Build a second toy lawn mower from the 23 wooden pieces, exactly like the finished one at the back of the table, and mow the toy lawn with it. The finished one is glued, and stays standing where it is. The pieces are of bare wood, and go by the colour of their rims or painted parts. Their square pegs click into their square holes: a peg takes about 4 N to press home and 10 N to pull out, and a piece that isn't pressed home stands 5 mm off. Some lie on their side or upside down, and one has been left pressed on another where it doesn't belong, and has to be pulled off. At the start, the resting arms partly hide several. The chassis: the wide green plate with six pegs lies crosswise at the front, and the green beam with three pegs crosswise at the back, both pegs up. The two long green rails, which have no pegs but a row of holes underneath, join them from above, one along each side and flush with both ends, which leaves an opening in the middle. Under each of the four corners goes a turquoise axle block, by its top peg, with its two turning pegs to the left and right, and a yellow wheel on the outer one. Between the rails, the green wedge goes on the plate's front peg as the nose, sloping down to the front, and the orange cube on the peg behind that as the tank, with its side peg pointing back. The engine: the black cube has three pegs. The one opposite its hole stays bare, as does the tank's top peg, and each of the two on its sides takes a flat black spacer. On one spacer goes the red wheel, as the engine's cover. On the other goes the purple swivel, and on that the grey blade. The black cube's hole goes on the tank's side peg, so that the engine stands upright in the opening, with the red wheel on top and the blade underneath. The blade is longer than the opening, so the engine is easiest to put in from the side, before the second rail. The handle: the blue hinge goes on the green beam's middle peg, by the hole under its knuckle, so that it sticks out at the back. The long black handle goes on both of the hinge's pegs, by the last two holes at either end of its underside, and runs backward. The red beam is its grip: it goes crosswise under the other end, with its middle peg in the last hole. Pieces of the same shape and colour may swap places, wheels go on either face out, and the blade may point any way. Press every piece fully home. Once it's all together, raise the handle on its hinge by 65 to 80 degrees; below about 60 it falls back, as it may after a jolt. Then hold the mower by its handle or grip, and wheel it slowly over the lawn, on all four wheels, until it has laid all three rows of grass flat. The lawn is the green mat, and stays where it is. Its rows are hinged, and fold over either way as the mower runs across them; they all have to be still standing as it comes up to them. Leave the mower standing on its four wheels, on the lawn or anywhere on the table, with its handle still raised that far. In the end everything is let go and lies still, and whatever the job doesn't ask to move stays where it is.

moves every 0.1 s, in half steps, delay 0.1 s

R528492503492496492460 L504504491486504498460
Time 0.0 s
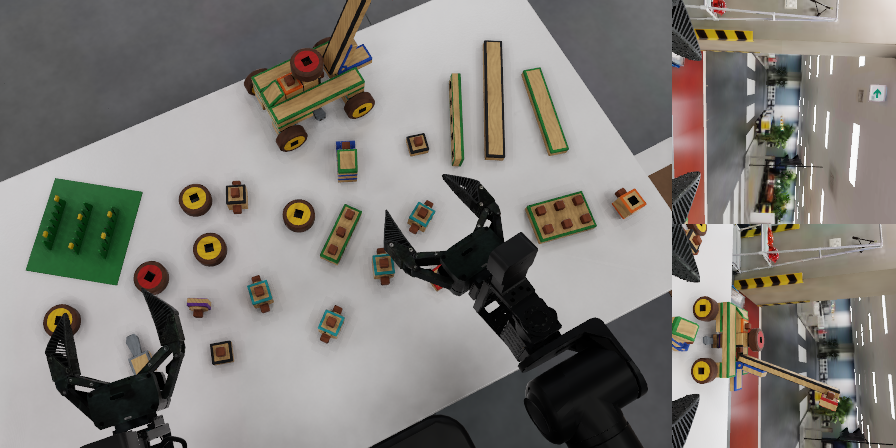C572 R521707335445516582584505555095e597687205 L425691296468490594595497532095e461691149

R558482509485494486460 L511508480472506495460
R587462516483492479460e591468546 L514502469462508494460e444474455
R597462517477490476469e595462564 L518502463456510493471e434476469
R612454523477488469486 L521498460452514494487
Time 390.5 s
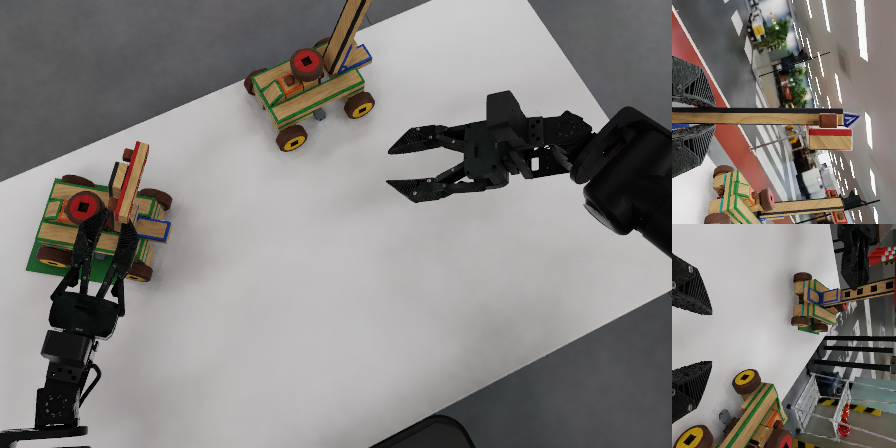C572 R516719344412547508509500600045e616658270 L422705324518500598594531483016e426683180

L466498506
L467500506
L466500506
L472500505
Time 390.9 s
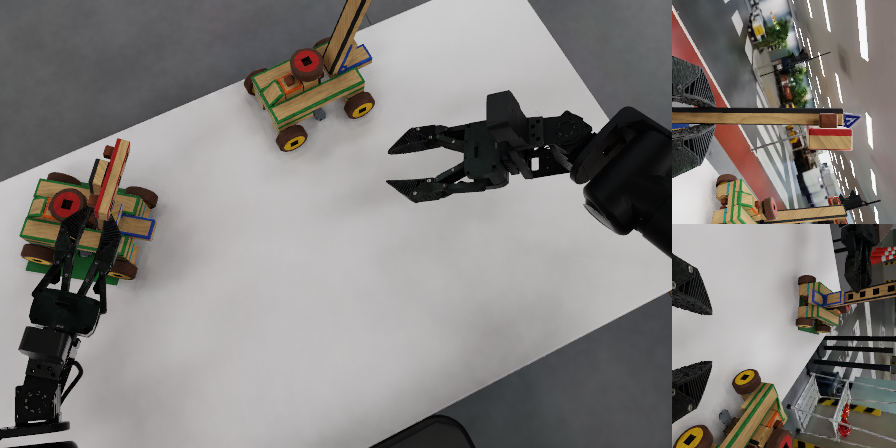C572 R516719344412547508509500600045e616658270 L416704325518500598594531483016e425682183

L476502504
L489504501
L496504501
hold
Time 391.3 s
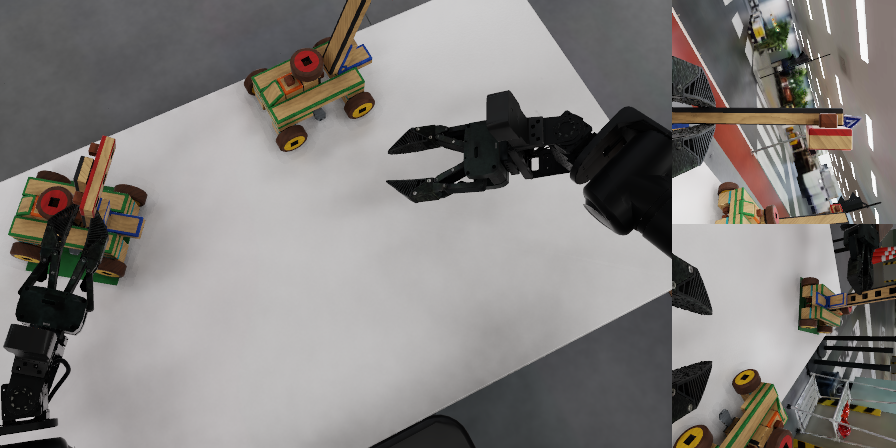C572 R516719344412547508509500600045e616658270 L413704325518500598594531483016e424682184

hold
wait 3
L502502500498500500525
L502502500498500500525
L500500498500500500521
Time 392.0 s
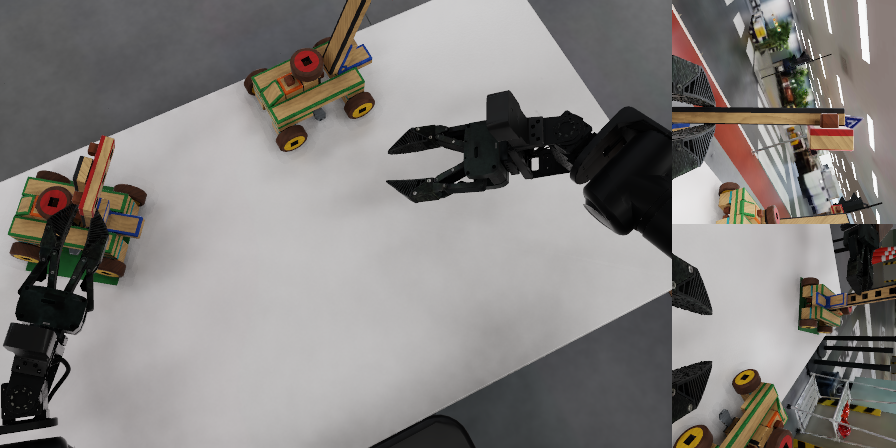C572 R516719344412547508509500600045e616658270 L413705326517501598594531483030e424682184

L500498498502500500509
L495500478
L492500459
L482500419
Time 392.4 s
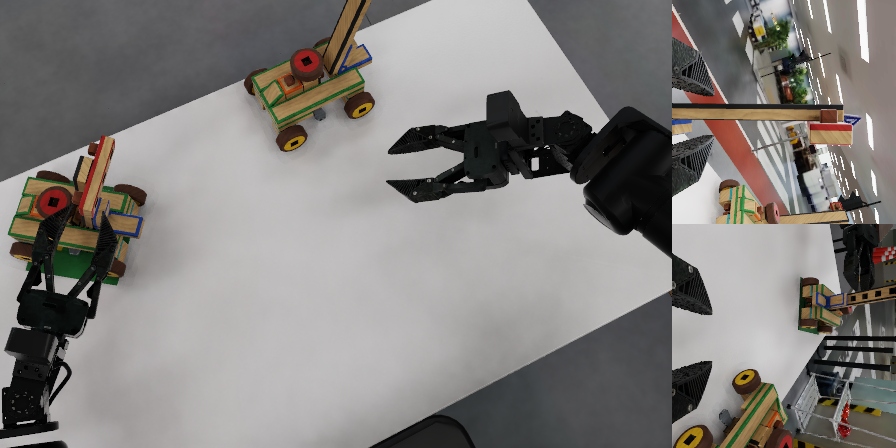C572 R516719344412547508509500600045e616658270 L413705322518500598594531483038e423681179

L478498391
L486504426
L496502474
L502494499
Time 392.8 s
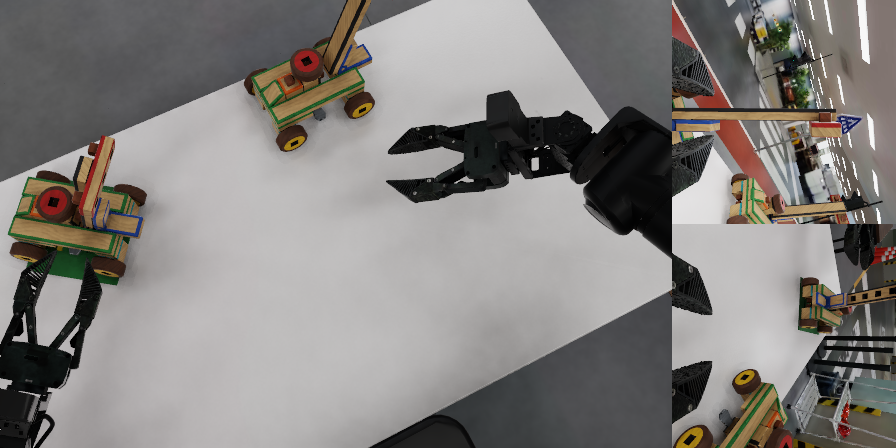C572 R516719344412547508509500600045e616658270 L410705308518500598594531483038e421679168

L500496500
hold
hold
hold
